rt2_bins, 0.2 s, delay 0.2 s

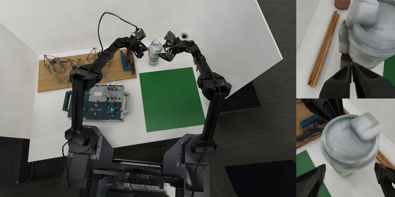R 562 -88 160, 30 71 -64, 93 -37 2, 68. L 582 17 139, 34 -68 -65, -89 -46 1, 0. Camera -23 -37 995, 31 2 -95, 7 -100 1

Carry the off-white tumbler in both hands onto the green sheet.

0 129 131 125 128 128 128 0 127 128 128 128 128 128 255
